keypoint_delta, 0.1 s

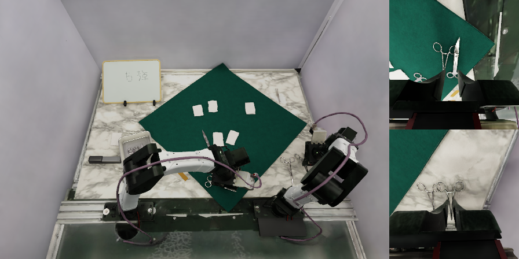R 494 915 351, -8 94 34, 100 8 2, 14. L 110 903 267, 30 95 -6, -29 3 -96, 36. Camera 950, 0 87 49, 100 0 0

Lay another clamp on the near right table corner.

R510503508529497517501492517 L503506493498496485505500492
